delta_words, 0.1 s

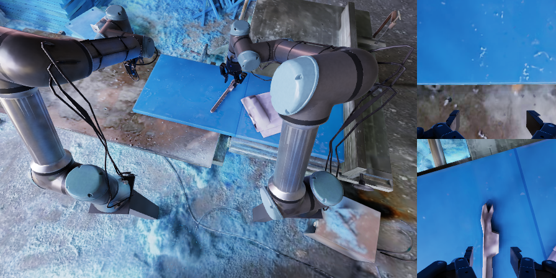R 133 830 729, 0 100 0, 85 0 -52, 53. L -353 823 798, 0 100 0, -27 0 -96, 88. Camera 908, 2 90 44, 100 -2 0

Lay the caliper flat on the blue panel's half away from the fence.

R up 25 near 1 tipaway 0 close 1 L right 0 tipaway 0 open 1
